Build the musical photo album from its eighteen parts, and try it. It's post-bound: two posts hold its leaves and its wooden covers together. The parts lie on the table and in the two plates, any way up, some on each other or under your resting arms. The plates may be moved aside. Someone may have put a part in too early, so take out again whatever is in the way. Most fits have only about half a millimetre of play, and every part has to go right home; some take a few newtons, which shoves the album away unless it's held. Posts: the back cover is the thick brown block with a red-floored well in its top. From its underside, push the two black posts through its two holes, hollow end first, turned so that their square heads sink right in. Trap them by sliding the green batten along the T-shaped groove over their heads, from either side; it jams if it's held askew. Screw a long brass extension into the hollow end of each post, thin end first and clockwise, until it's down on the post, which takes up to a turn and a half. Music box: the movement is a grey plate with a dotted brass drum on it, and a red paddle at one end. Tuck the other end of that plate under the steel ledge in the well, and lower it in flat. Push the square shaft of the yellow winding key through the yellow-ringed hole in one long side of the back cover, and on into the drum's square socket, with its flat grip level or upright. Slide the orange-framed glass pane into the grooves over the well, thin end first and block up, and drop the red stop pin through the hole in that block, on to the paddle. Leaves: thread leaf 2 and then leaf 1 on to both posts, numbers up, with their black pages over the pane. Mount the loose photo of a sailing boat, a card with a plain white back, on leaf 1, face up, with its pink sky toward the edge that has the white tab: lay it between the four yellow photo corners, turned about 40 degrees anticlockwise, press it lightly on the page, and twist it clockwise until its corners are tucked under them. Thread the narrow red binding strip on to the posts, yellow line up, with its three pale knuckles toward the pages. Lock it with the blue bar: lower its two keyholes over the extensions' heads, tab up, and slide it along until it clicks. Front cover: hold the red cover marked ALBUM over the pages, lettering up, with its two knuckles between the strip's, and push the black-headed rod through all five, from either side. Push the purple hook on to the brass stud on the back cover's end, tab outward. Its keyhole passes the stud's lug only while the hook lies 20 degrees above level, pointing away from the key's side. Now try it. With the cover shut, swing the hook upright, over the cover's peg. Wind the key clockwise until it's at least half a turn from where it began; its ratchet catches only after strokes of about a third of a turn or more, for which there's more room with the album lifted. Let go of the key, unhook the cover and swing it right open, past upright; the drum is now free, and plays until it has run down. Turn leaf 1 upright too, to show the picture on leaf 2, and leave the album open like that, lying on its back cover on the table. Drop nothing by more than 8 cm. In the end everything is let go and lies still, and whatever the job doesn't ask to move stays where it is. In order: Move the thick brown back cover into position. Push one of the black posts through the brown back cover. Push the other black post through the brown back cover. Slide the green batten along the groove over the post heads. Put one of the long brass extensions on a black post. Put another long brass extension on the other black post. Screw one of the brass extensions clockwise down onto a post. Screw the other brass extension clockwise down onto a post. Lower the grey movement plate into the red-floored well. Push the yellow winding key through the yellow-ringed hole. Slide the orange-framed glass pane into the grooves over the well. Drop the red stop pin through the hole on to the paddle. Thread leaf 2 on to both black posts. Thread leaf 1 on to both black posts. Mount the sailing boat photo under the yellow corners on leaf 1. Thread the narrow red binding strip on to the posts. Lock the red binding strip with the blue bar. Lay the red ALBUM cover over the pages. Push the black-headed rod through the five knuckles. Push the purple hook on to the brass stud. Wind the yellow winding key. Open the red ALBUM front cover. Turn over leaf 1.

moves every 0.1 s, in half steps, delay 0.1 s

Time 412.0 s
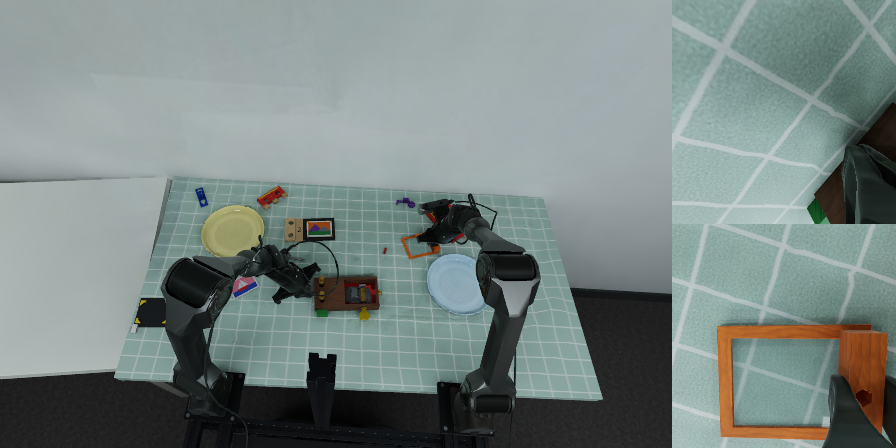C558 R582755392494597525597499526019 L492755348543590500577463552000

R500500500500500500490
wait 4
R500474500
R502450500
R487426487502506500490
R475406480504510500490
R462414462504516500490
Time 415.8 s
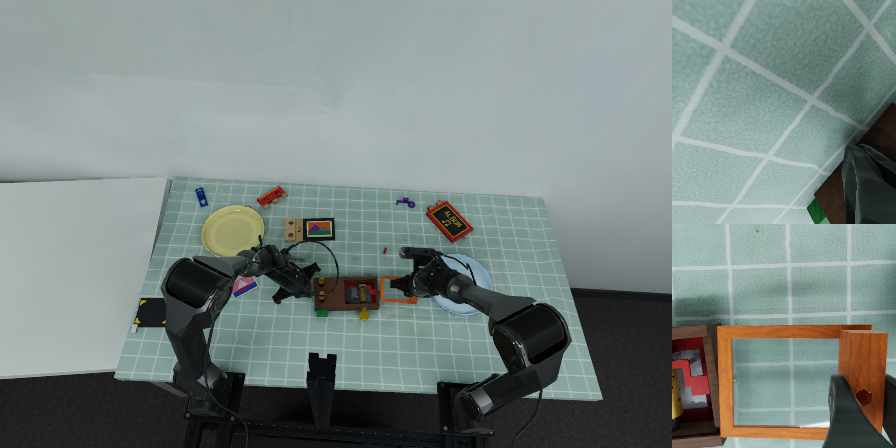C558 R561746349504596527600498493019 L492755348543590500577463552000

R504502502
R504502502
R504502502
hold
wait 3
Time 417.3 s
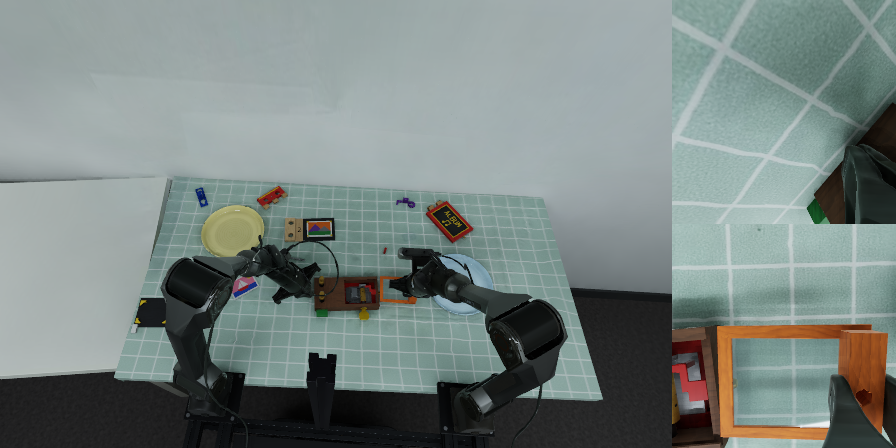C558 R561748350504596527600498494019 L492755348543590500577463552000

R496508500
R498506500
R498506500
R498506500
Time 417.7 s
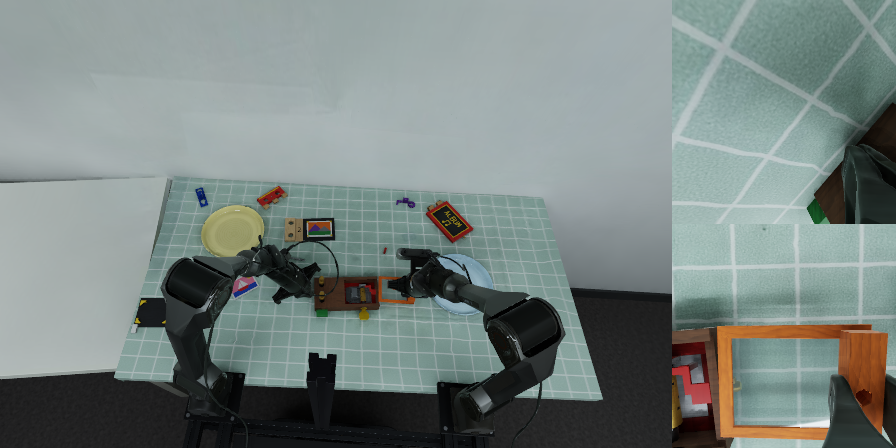C558 R560748350503596528600498494019 L492755348543590500577463552000

R500506498
R500506498
R500504498
R500506496
R500506496
R500504496
R500504496
R500506496
R500506496
R500504496
R500506496
R500506496
R502506496
R504506496
R502506496
R502506496
R502506496
R504506496
R502506496
R502506496
R502506496
R502506496
R502506496
R502506496
R504506496
R504506496
R502504496
R502504496
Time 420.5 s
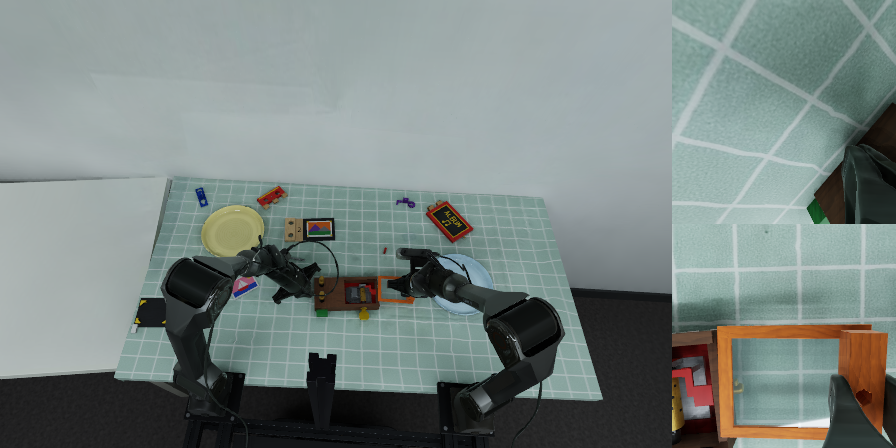C558 R560748351503596529600499494019 L492755348543590500577463552000

R502504496
R502506496
R502504496
R502506496
R502506496
R502504496
R502504496
R502506496
R502504496
R502504496
R504506496
R504506496
R502504496
R502504496
R502506496
R502504496
R502504496
R502506496
R502504496
R502504496
R502506496
R501504492
R501504490
R501504488
R501504484
R501502484494498498490
R499502486492496499490
R499502488490492499490
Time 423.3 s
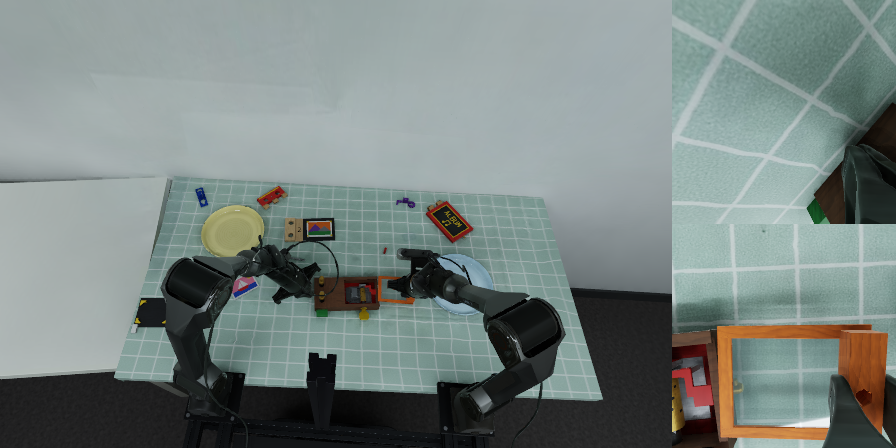C558 R560748350503596528600499493019 L492755348543590500577463552000

R498502494492492499490
R498500498494492498490
R498500500496492498490
R496500502496492498490
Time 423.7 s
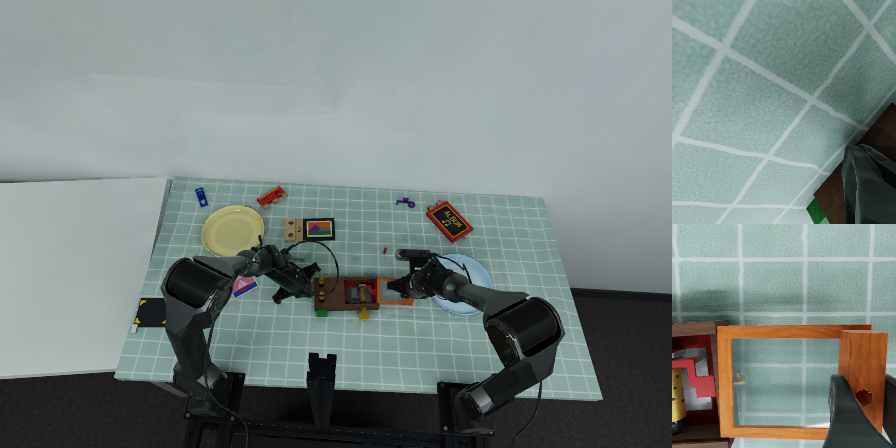C558 R559749350502596526600499497019 L492755348543590500577463552000

R496500502496490498490
R494500502498490498490
R492500502498490498490
R490500501498492500490
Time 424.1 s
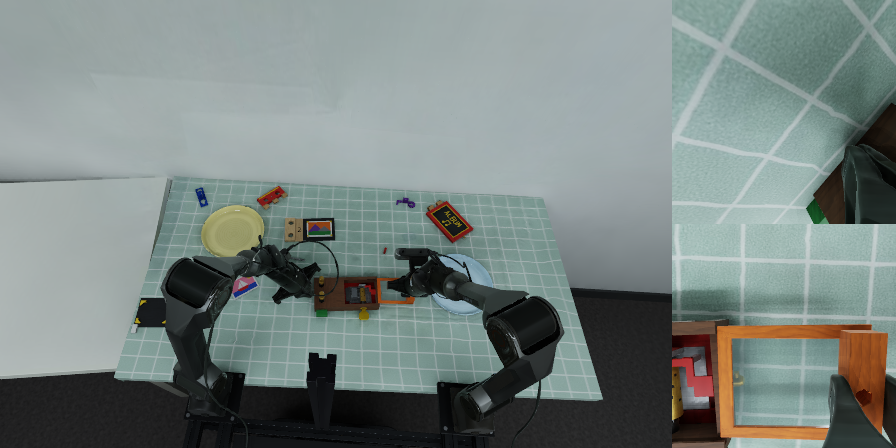C558 R559748350501597526600499500019 L492755348543590500577463552000

R488500499500494500490
R488500497
R488500497
R488500497
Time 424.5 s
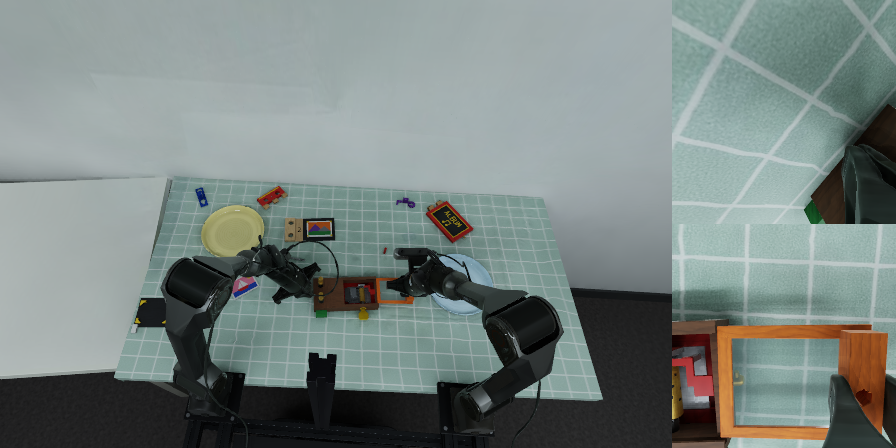C558 R559748350501597526600499500019 L492755348543590500577463552000

R490500499
R492500499
R492500499
R492500499
R492500499
R492500499
R492500499
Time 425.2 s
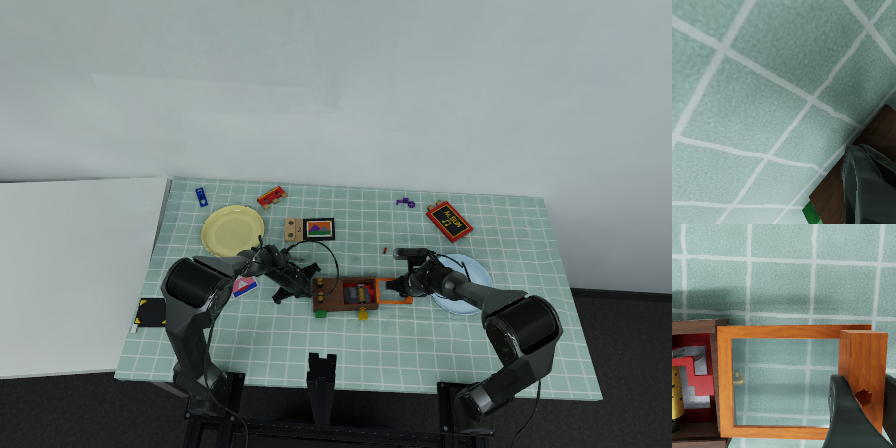C558 R558748350501597526600499500019 L492755348543590500577463552000

R494500500
hold
hold
hold
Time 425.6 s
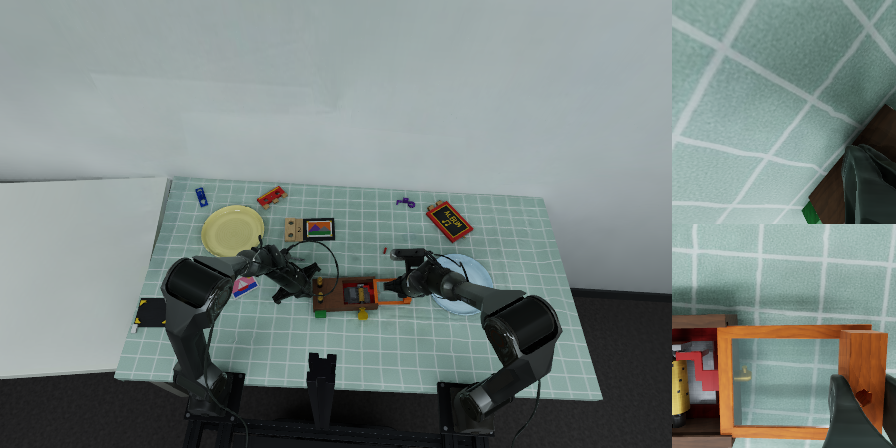C558 R557748350500597526600499503019 L492755348543590500577463552000

hold
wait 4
R500500500500500502490
R498500502
R494500502
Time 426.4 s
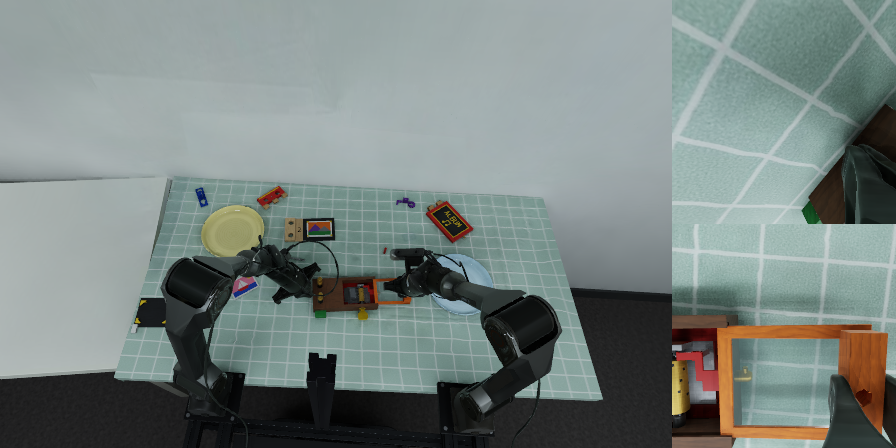C558 R557748350500597526600499504019 L492755348543590500577463552000

R492500502500496500490
R488500501
R484500501
R482500497
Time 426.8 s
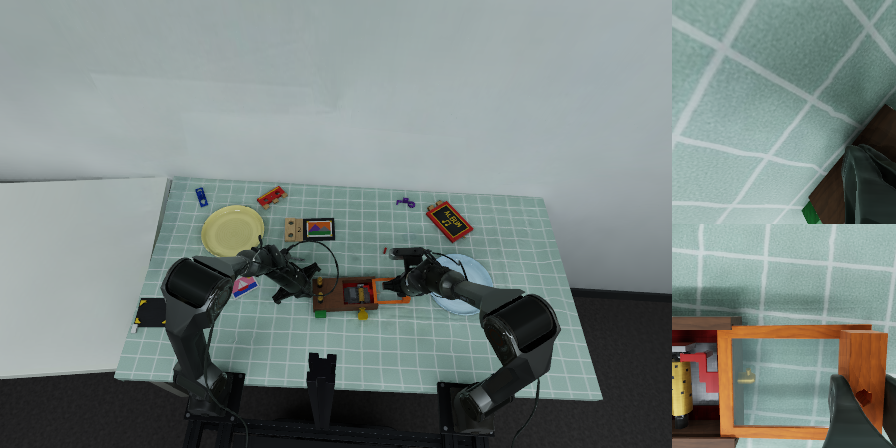C558 R556748351500596526600499505019 L492755348543590500577463552000

R482500495
R482500495
R482500497
R486500497
